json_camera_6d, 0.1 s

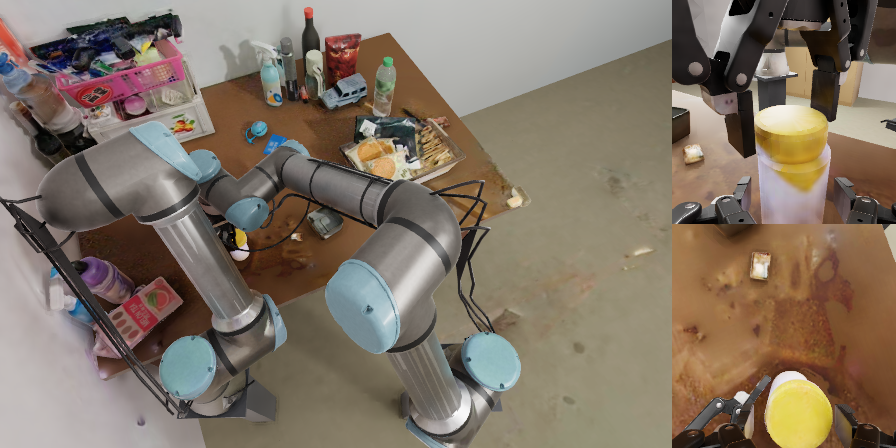R -271 33 1076, 0 49 87, 6 87 -49, 68. L -278 62 1127, 76 64 6, -57 72 -40, 70. Camera 1055, 0 -49 -87
{"right": {"position": [-0.271, 0.033, 1.076], "rotation": [0.998, -0.059, 0.028, 0.065, 0.869, -0.490], "gripper": 0.068}, "left": {"position": [-0.278, 0.062, 1.127], "rotation": [0.303, -0.271, -0.913, -0.571, 0.715, -0.402], "gripper": 0.070}}

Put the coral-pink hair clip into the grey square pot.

{"right": {"position": [-0.271, 0.031, 1.068], "rotation": [0.997, -0.068, 0.030, 0.074, 0.867, -0.493], "gripper": 0.068}, "left": {"position": [-0.286, 0.056, 1.127], "rotation": [0.302, -0.272, -0.913, -0.572, 0.715, -0.402], "gripper": 0.087}}
